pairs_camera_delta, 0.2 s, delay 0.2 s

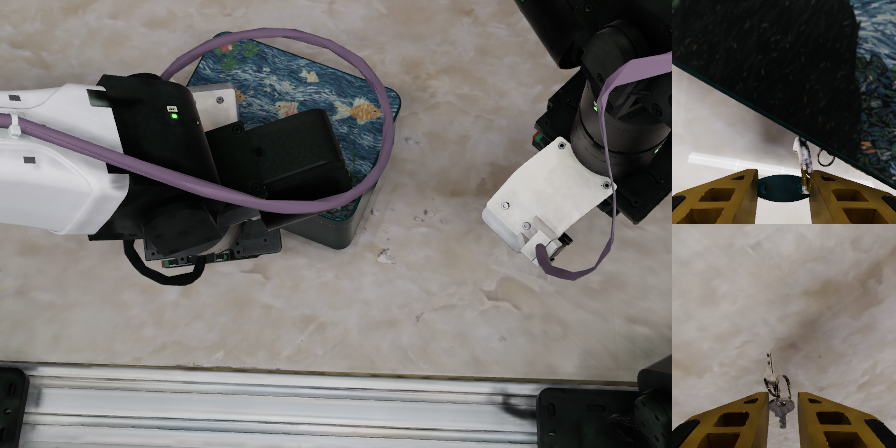R 202 -37 667, 16 23 96, -67 -68 28, 12. L -95 -2 701, -3 3 100, 99 -12 4, 23. Camera 709, 0 -37 -93

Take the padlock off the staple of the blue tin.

R: rotation rx=+0.0 ry=+0.0 rz=-0.1 grip=-12 | L: position x=-6 y=-6 z=+2 rotation rx=+1.8 ry=+5.0 rz=+17.9 grip=-23
